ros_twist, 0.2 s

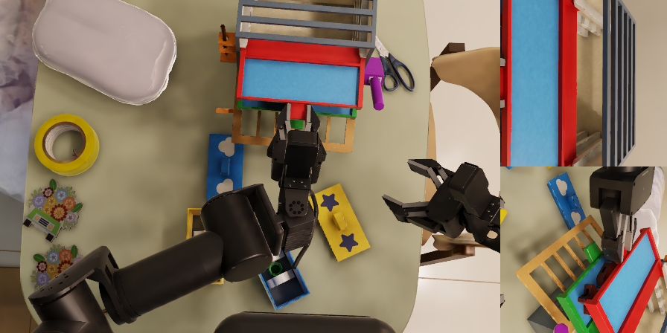R 367 -195 202, 45 68 -57, 83 -56 -1, 68. L 477 -19 202, 93 -3 -36, -3 -100 0, 28. Camera 163 45 1168, 22 1 -97, 5 -100 0

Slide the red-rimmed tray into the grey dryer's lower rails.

right_twist: {linear: {x: 0.000, y: 0.000, z: 0.000}, angular: {x: 0.00, y: 0.00, z: 0.00}}
right_gripper: {position: 0.068}
left_twist: {linear: {x: 0.005, y: -0.001, z: 0.019}, angular: {x: -0.01, y: 0.16, z: 0.00}}
left_gripper: {position: 0.000}
